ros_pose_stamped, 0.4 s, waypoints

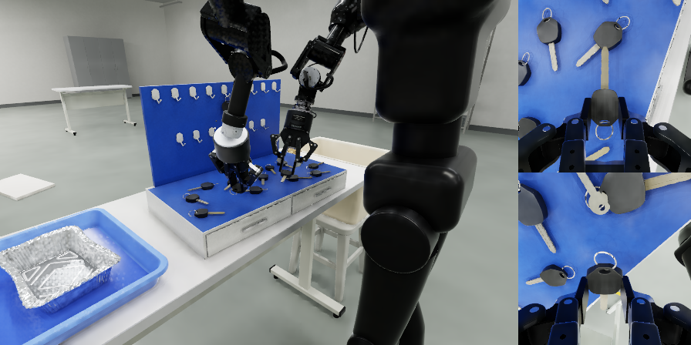R 271 29 128, -5 38 -92, -87 -47 -15, 33. L 291 196 129, 28 -37 -88, -95 -23 -21, 29. Camera -186 624 410, 64 -67 -36, -72 -69 0
right_pose: {position: {x: 0.2713, y: 0.0286, z: 0.1281}, orientation: {x: -0.849, y: 0.491, z: 0.119, w: 0.156}}
right_gripper: {position: 0.0325}
left_pose: {position: {x: 0.2909, y: 0.1955, z: 0.1285}, orientation: {x: 0.748, y: -0.618, z: 0.234, w: 0.054}}
left_gripper: {position: 0.0293}

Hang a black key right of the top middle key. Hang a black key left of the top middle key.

right_pose: {position: {x: 0.3154, y: 0.0173, z: 0.1665}, orientation: {x: -0.933, y: 0.304, z: 0.058, w: 0.182}}
right_gripper: {position: 0.0181}
left_pose: {position: {x: 0.3333, y: 0.1734, z: 0.1691}, orientation: {x: 0.586, y: -0.766, z: 0.262, w: -0.019}}
left_gripper: {position: 0.0152}
